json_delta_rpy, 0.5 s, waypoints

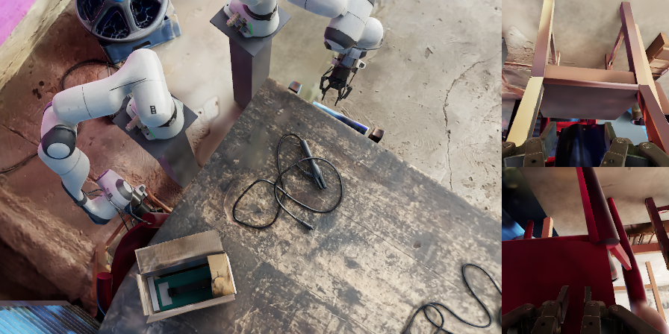R 217 -587 -280, 80 -1 -59, 5 100 4, 21. L 372 311 -286, 24 -74 -62, 95 31 0, 57. Camera 671 -555 2015, -15 18 -97, 75 66 0

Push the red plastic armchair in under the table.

{"right": {"position": {"x": 38.2, "y": 6.0, "z": -19.5}, "rotation": {"roll": -1.4, "pitch": -0.5, "yaw": -0.6}, "grip": 0.12}, "left": {"position": {"x": -0.2, "y": 0.0, "z": 0.2}}}
